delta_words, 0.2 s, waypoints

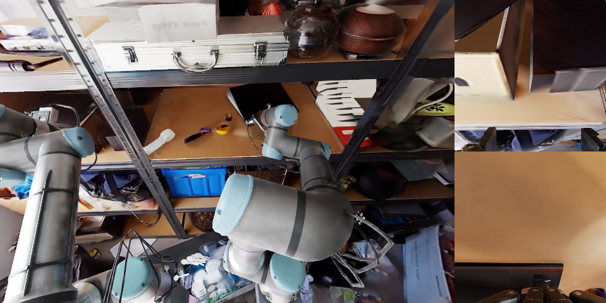R 109 613 756, -29 64 71, -93 0 -37, 0. L -547 518 490, 1 88 48, 100 -2 1, 88. Camera 637, -2 74 67, 100 2 0

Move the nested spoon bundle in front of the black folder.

R right 3 up 17 near 9 tipaway 0 open 23
